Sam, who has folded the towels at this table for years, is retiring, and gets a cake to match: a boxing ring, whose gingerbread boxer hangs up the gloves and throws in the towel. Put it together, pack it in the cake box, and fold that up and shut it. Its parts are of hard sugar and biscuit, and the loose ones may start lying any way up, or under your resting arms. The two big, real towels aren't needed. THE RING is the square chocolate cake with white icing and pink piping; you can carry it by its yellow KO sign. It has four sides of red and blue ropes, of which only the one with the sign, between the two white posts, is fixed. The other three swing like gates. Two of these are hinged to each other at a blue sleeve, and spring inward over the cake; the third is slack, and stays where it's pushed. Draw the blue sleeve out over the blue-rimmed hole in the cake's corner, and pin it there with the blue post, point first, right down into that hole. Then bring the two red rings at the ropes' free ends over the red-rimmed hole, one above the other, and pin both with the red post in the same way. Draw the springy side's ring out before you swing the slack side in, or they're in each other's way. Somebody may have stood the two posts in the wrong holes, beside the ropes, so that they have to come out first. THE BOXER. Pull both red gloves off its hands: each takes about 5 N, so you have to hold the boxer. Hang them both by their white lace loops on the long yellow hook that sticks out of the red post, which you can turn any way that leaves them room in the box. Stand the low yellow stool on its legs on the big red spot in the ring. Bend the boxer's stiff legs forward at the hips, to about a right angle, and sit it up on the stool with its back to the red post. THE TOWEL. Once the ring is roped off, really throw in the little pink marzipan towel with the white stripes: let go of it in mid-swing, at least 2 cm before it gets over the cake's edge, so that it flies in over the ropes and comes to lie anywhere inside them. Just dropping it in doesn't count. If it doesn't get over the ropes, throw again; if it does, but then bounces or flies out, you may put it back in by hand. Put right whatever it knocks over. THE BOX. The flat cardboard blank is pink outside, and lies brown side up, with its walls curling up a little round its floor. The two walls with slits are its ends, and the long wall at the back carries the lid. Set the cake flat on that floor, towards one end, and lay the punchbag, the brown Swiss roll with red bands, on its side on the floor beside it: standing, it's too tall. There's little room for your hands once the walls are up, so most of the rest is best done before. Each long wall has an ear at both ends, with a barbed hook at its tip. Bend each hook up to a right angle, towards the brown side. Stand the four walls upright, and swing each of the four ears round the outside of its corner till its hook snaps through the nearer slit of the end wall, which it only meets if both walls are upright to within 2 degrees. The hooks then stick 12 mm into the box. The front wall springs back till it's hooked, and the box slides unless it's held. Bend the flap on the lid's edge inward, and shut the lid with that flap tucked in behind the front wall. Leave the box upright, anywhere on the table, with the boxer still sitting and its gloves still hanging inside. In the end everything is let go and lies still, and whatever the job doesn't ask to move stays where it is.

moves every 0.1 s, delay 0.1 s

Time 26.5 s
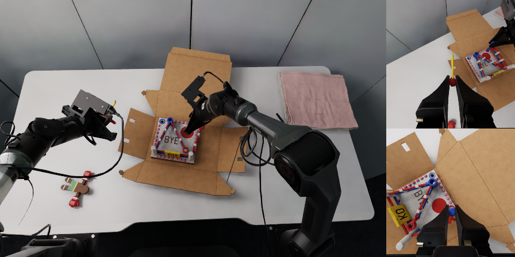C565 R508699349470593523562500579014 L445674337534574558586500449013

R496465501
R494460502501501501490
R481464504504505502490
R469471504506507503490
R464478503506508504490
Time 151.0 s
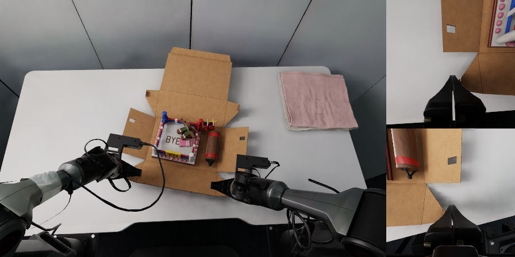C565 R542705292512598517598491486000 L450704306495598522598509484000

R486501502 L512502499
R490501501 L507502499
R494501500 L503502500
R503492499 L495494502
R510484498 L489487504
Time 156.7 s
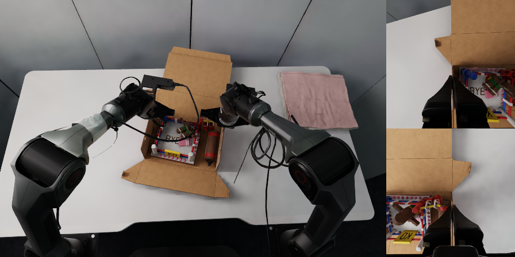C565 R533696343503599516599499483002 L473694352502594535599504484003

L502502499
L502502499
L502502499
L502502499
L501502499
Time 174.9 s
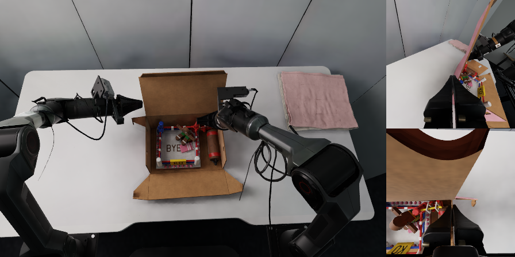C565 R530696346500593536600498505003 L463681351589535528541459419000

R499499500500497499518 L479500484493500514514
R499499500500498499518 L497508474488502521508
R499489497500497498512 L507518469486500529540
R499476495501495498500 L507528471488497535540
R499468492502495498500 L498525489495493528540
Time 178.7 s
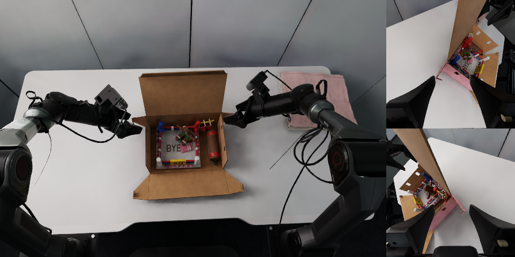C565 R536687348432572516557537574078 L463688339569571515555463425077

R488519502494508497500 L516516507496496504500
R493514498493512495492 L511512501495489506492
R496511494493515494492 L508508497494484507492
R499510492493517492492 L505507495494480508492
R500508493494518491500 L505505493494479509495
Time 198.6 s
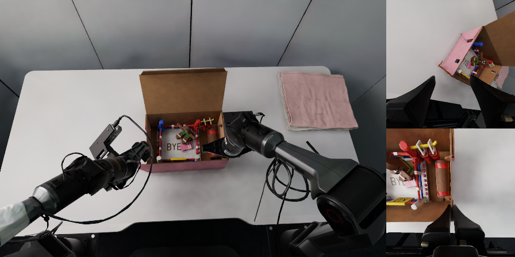C565 R534694317499600508600500507005 L469685306529587539565452559077

L506521512499504501496
L505519512498508502495
L505512509497513504491
L506505510497517505494
L507503508496520507493
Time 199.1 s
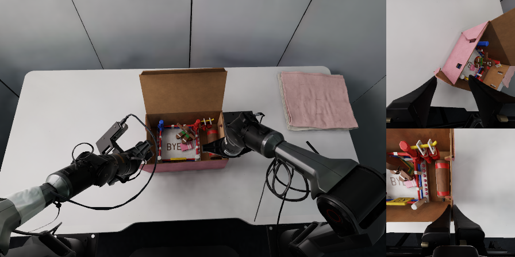C565 R533694317499600509600500507005 L470691310530589534573456552067

L507503506495522508495
L507503503494523511491
L507504502494524513493
L506504501494523515489
L505504501495524517491
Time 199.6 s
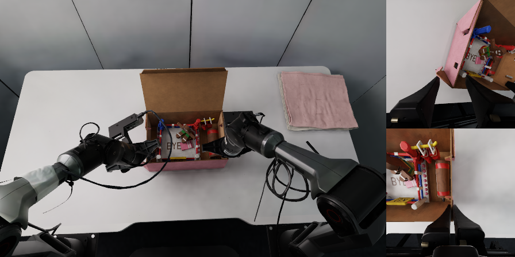C565 R533694317499600509600501506005 L471693312524595518591471531053

L505503500496522518485
L505502499497520519489
L503501500498514516477
L503500501498508514481
L503500502499503508480
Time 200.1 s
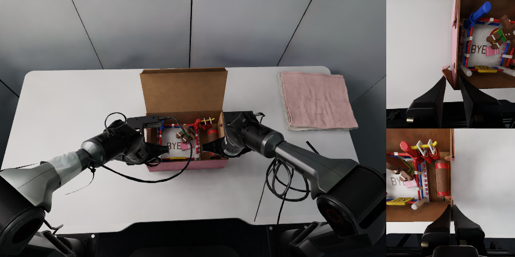C565 R533694317499600509600501506005 L471694311503599510600496509021

L505500501500501504489
L505500501500501501495
L504500500
L504500500
L503500500
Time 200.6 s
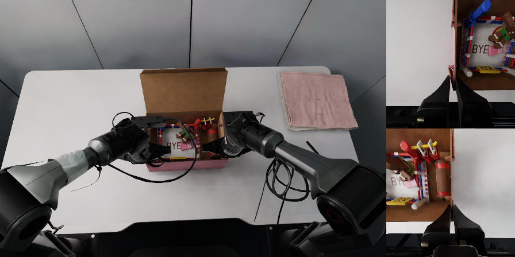C565 R533694317499600509600501506005 L471694312501600510600499508011

L503500500499500500489
L503500500500500500489
hold
hold
hold
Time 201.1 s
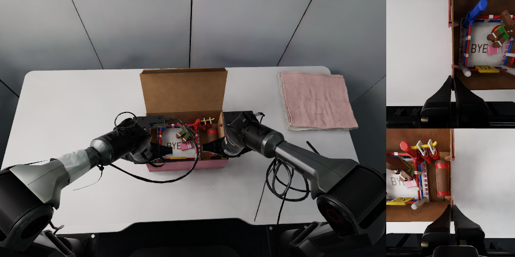C565 R533694317499600509600501507005 L472694312500600510600499506005

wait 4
R500500500500500500514 L500500501500499500518
R500500500500500500505 L500500501500499500518
L500500500500500500512
hold
hold
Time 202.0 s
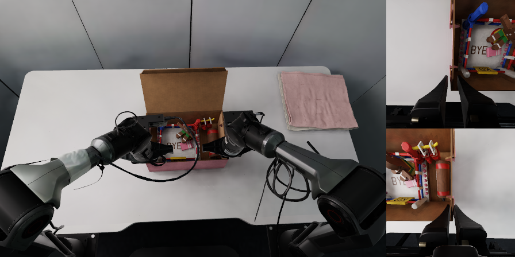C565 R534694317499600509600501507009 L472694312501599510600499510021

hold
hold
R500502499505501500500
R500502500510501500500
R500502500513501501500 L499483498500501500500
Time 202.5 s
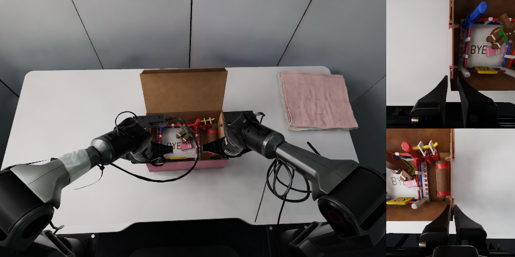C565 R534694317499599513600500507008 L472694312501599510600499508021

R499502500515500501500 L499465498501502499500
R499502500515500501500 L503445508508512496500
R499501500516500501500 L508434519515522492500
R500501501516500501500 L511432529521533492500
R500501501516500501500 L512432535525539493500
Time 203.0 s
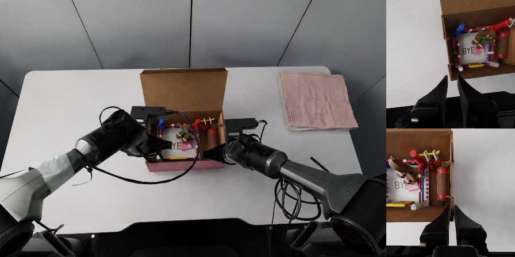C565 R534694317498594533600500507008 L474676316508597521599494486021

R500501501510500501500 L513433539528543498508
R499501500505499501500 L515433543531545501508
L515437545533546506513
L514441546534546510510
R500501499501499500492 L512449545533545515513
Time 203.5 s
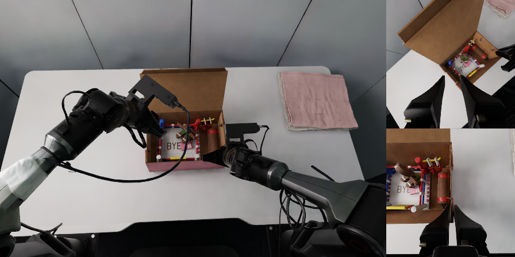C565 R534694318498591542600500506008 L478652333526585545570516430038

R500501498500499500492 L512456545533544519509
L511471545530543524513
L510481545529541526510
L507489531519527518505
L505492517511514508500
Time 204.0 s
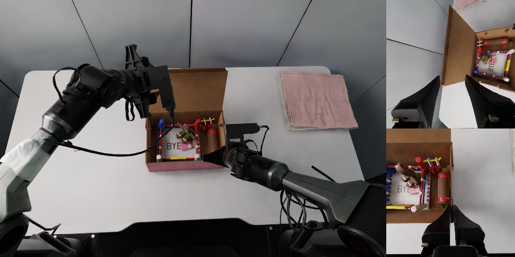C565 R534694317497591542600500506005 L481642350531575558509559420055

L503492508505504500500
L503492505503500498500
L502493504502499497500
L502493504502499497500
L502495503
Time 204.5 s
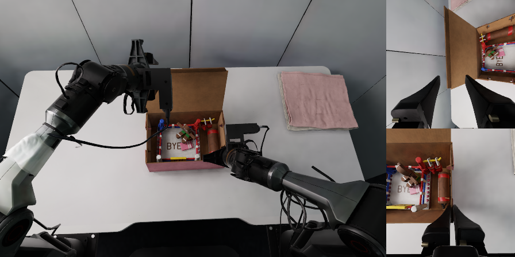C565 R534694317497591542600500506005 L481641351532574559504562421055

L501496502
L500498501
hold
hold
hold
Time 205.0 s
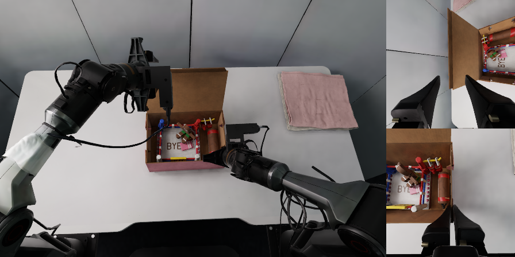C565 R533694317497591542600500506005 L481641352533573560506562422055

hold
L503505505500500500495
L506511509500500500495
L508516513500500500492
L509519514499500500494
L509519514500500501492
L510518514500500501494
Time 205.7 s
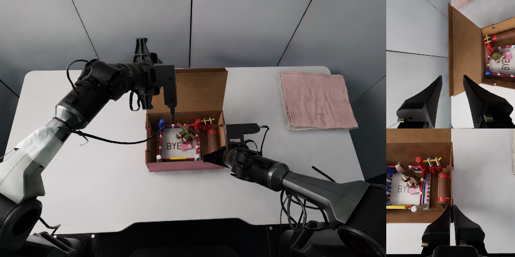C565 R533694317497591542600500506005 L484646356533573560506562422043

L507512509500501500471
L503506505500501501473
L502502501501501501487
L502502499
L501503499
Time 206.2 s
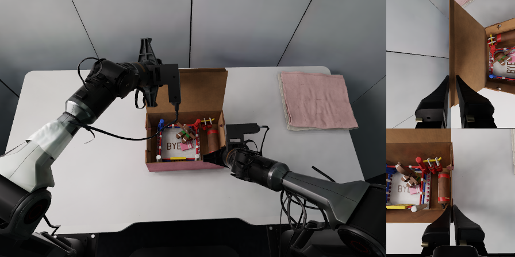C565 R533694317497591542600500506005 L485648359533572561507562422015

L500503499
L500503499
L500503499499501501485
L500503499499501501485
L500503499
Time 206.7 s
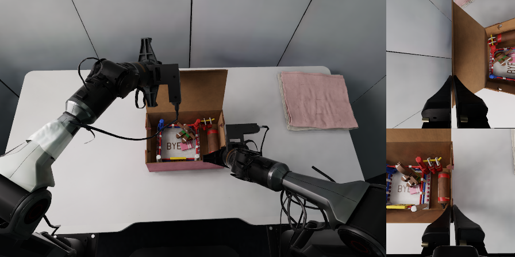C565 R533694317497591542600500507005 L485649359533572561505563422003

hold
hold
hold
L500501496508502498498
L500501493516504497498
L500500490523506496498
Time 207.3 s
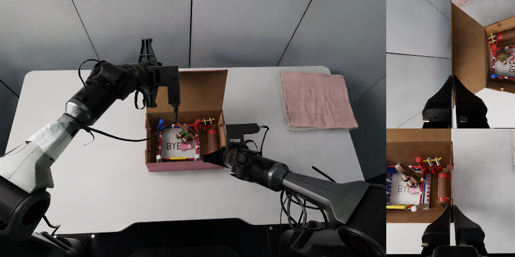C565 R533694317497591542600500507005 L485649359535567565505568427002

L500500487525508495498
L501499486527508496498
L500499487528507497498
L500499489528505498498
L499499490527504499498
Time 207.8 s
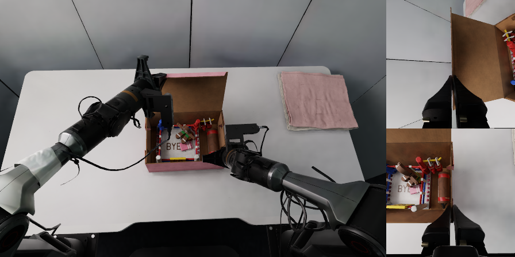C565 R533694317497591542600500507005 L485649355545537581503590457003

L499499491526503499498
L499498494525503499498
L500499497526503500498
L501499497527503500498
L501497497519502500498
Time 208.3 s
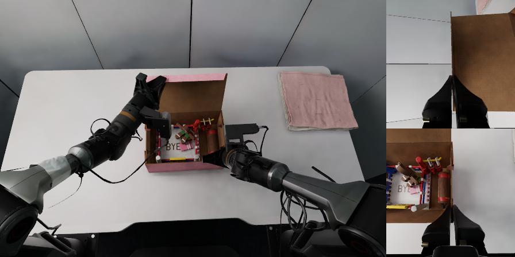C565 R533694317496591542600501507005 L485650354548507587501600491002

L501497497511502499498
L501496495504501499518
L501495493503501499518
L501498494490499499526
L501500495477498499516
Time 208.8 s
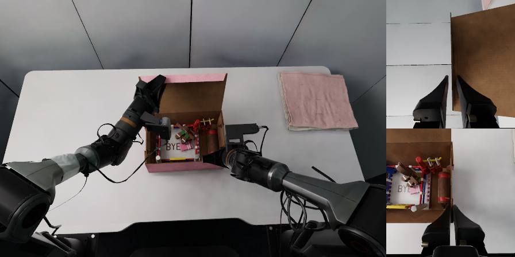C565 R533694317496591542600501507005 L485651353548503588500600497026

L502504496466497499522
L502505497461497499515
L502509496460496501531
L501513494461495503525
L500516493465493504530
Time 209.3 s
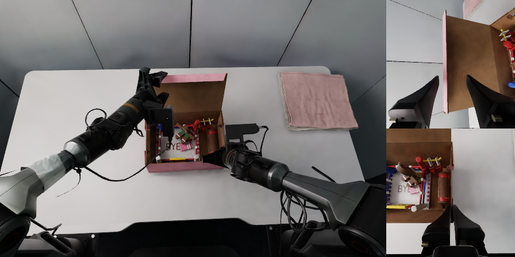C565 R533694317496591542600501507005 L487655352545547576503584446071

L497519495468490505519
L495520492474491506510
L498518485478494506500
L501509474486498503500
L503506465491500501500
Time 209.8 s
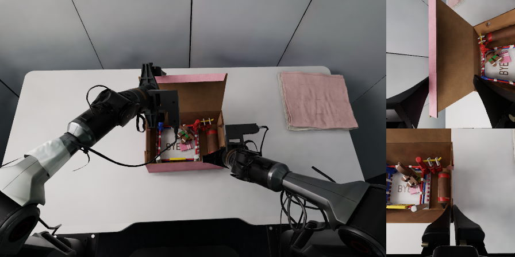C565 R533694317496591542600501507005 L486660350534572560508562422091

L503509457493502500494
L503511453493504501494
L502515452492504502492
L502519452491503502495
L500518463492503503500
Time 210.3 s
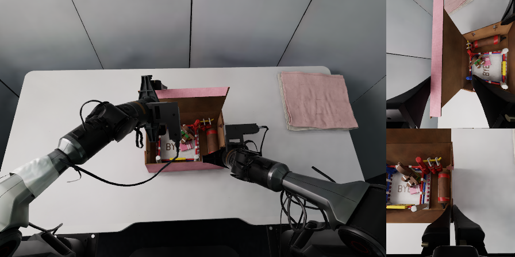C565 R533694317496591542600501507005 L487659336538573557510558419083

L499516475494503504500
L497513485496502504500
L497513487496502504500
L497513487496502504500
L497513487496502504500
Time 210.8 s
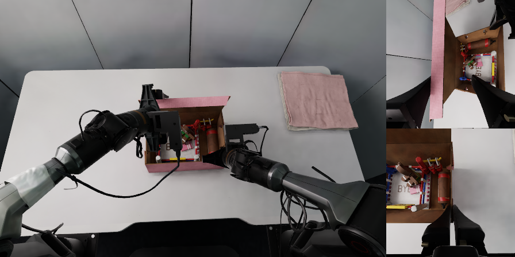C565 R533694317496591542600501507005 L488660332539574555509556418083

L497510491497502503500
L498505495
L499501499
hold
L500498501
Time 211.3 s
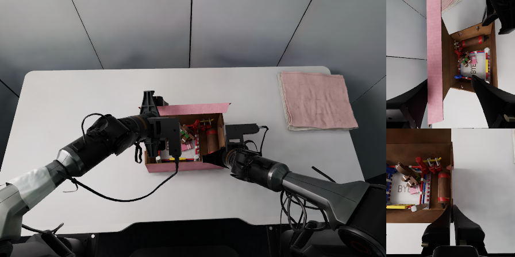C565 R533694317496591542600501507005 L487664329537577551506553415082

L500498501
L500498501
hold
hold
hold
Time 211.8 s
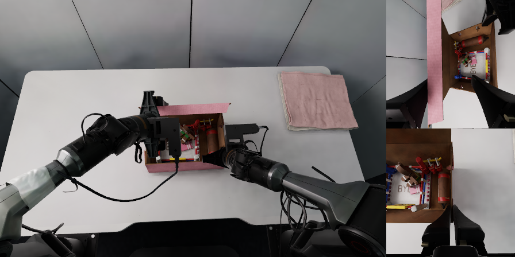C565 R533694317496591542600501507005 L487664329537578551506553415082

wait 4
R500500501500500500522
R500500501500500500522
R500500500500500501515
hold
hold
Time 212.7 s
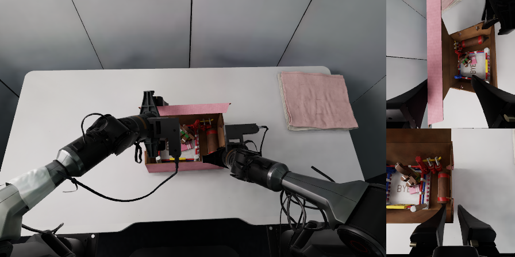C565 R533695317497591542600500507026 L487664329537578551506553415082

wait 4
R505486494
R511473488
R535472487 L500505487497499500494
R558479488500501498500 L500511473493499500494
R547491492 L500519463489499501490
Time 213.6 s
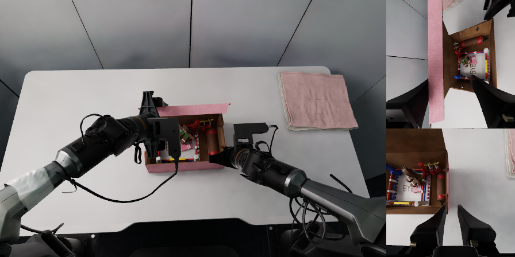C565 R542686315494590543600503507026 L487663327538578550508551415077

R524497495 L501526459486499503492
R506499498 L502533461485499505487
L502538464484499505490
L501543468484499506488
L501546472484498508492
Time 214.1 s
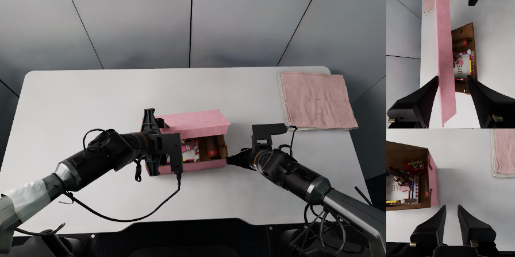C565 R548686314496590543600501507026 L488670316537584541509540409058

L500539478487499507500
L498529484490499506500
L497521489493499505500
L496518490494500504500
L496518491494500504500
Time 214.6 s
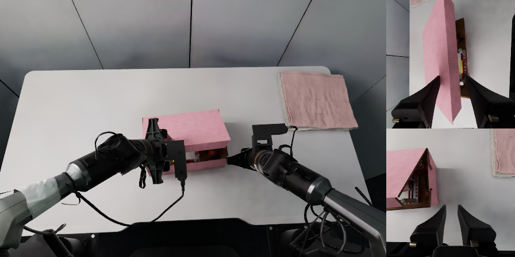C565 R549686313497591542600500507026 L489676313534587535509534406055

L496518491495500504500
L496515492495500504500
L496510495497500503500
L496506497498499502500
L497504498
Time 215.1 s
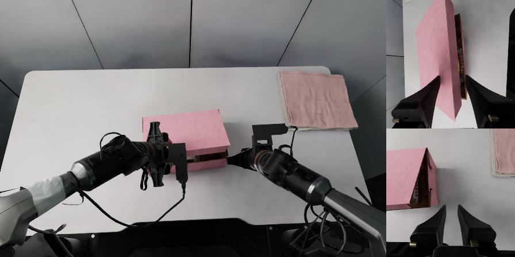C565 R549686313497591542600500507026 L490679311533589532507531405055

L497503498
L497502499
L497501499
L497501499
L498499501506499493493
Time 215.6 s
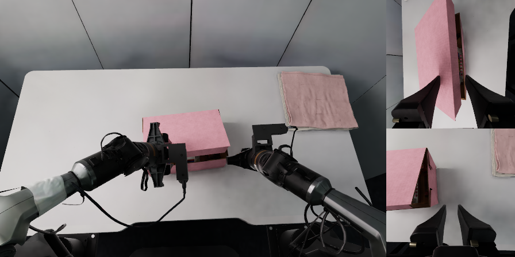C565 R549686313497591542600500507026 L489680310532590531508530405055

L501496504512499484493
L504490507513499484485
L508485510510499488487
L508484509507499493494
L508484508506500494500
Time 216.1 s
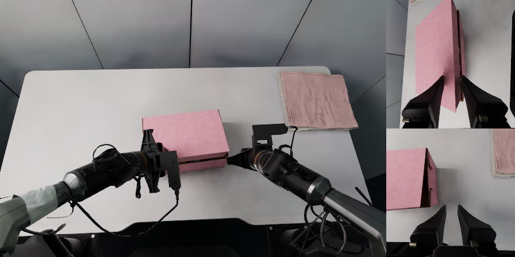C565 R549686313497591542600500507026 L487683309538585536513534407037

L508484507505500495500
L508485507505501495500
L508485507505501495486
L508486508505501496486
L507488507504500496493
